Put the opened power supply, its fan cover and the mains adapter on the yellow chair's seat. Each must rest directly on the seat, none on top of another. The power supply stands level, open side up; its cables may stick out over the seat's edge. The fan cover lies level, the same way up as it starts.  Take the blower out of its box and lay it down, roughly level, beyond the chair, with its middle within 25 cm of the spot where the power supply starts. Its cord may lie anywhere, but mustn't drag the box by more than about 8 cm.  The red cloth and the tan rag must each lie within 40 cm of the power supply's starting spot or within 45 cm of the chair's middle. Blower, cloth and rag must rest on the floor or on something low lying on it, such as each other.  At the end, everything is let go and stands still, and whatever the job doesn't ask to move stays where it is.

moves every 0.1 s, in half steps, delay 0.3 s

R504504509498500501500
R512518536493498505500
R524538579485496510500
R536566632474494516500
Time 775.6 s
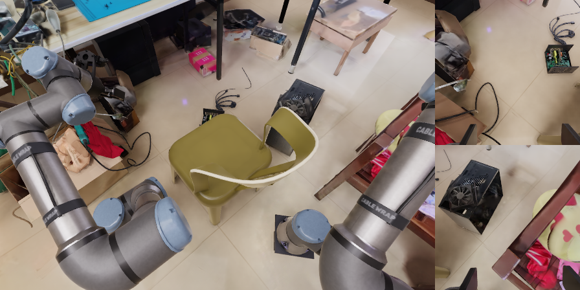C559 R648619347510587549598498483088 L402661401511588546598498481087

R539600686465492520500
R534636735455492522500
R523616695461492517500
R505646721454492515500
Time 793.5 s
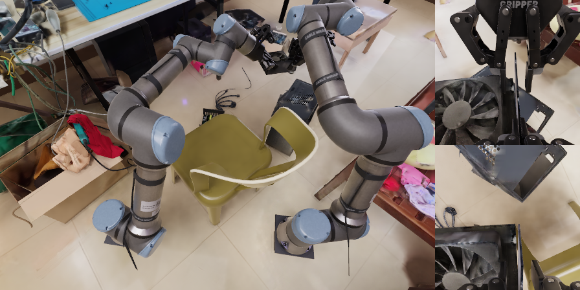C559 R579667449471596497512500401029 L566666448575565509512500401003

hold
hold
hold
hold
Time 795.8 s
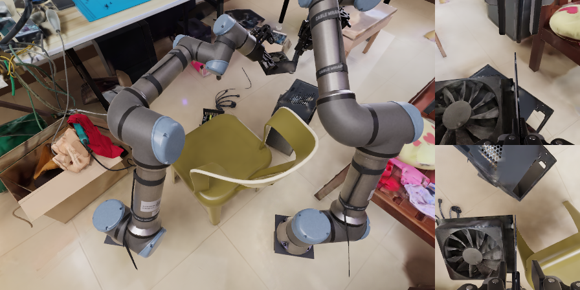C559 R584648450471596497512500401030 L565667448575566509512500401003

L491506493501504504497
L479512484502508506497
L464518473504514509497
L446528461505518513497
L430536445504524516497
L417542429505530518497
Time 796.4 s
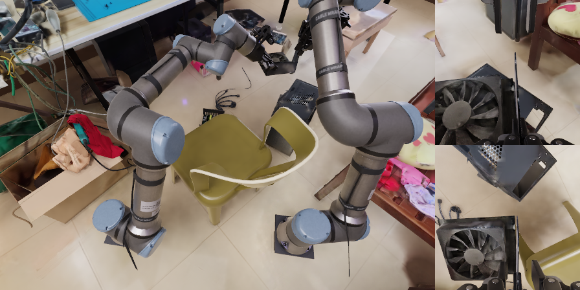C559 R584649450471596496512500401030 L565667447574566508511500401003

L402548413505536519497
L392554396505542519497
L381558381505548519497
L373562364503552518497
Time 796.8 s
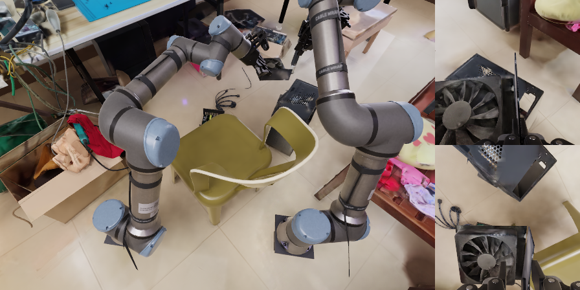C559 R584649450471596496512500401030 L557671441571571503501503400003

L367562350501556515497
L362564336498560511497
L359562323497562508497
L360560314495562504497
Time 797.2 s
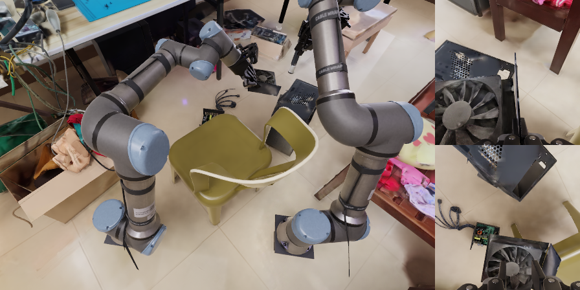C559 R584649450471596496512500401030 L544678428564576492482504402003

L363558304493562498497
L368554300492560495497
L373552298490560491497
L380546300489556487497
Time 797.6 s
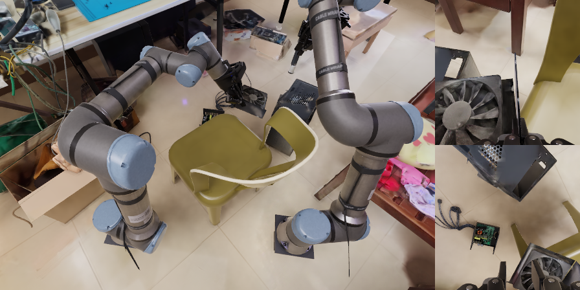C559 R584649450471596496512500401030 L527685407556579476458502409003

L389542305489554483497
L399536314488548481497
L408532327488544481497
L420528342488538481497
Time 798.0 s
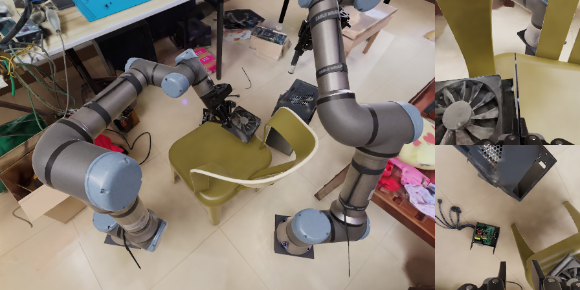C559 R584649450471596497512500401030 L512691383550576459437501423003

L431522359490534480497
L443518380491528482497
L455514404492522486497
L469510430494516490497
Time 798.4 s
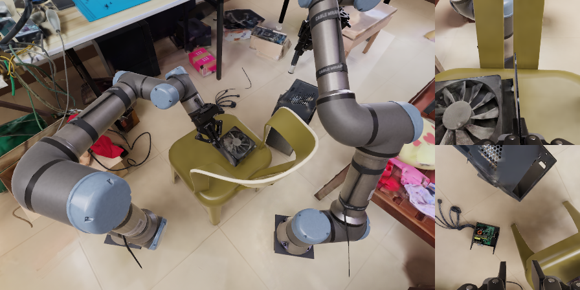C559 R584649450471596497512500401030 L501695362547570447423503436003

L481508456495510493497
L488506475497506497497
L492504486
L495502493
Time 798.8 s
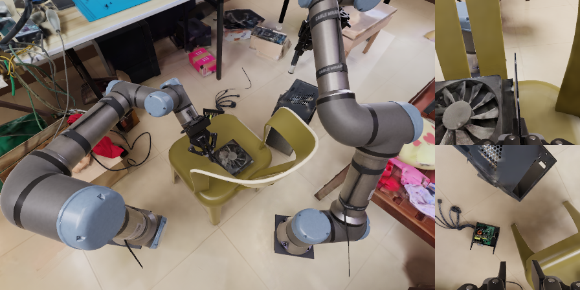C559 R584649450471596497512500401030 L495697350546565440417506444003

L497502497
hold
L500522500
L500558500
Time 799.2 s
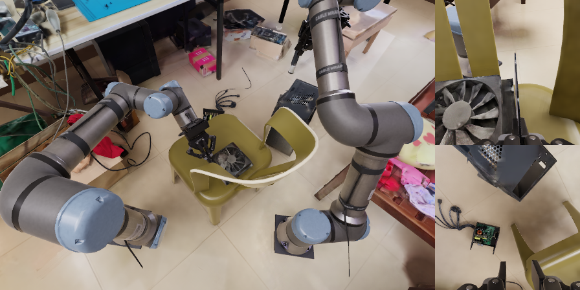C559 R584649450471596497512500401030 L494697348545564438416507446003

L500576500
L500568500
L500550500
L500528500
L500514500
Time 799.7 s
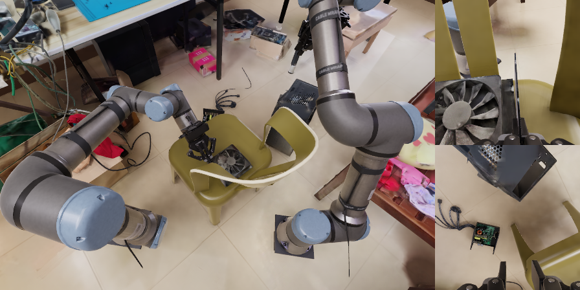C559 R584649450471596497512500401030 L494702348545564438416506446003

L501508502
L501504502
hold
hold
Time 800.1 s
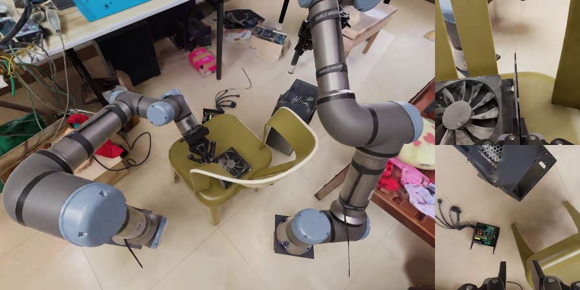C559 R584649450471596497512500401030 L494706347545564438416506446003

L500500500500498500540
L500500500500500500540
L500498500500500500540
L500498500502500499540
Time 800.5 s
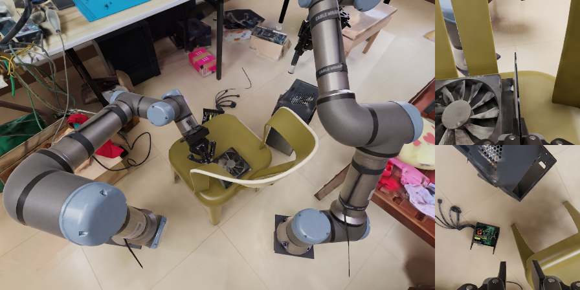C559 R584649450471596497512500401030 L494707348545564438416506446003

L500498500502500499531
L500498500500500500515
hold
hold
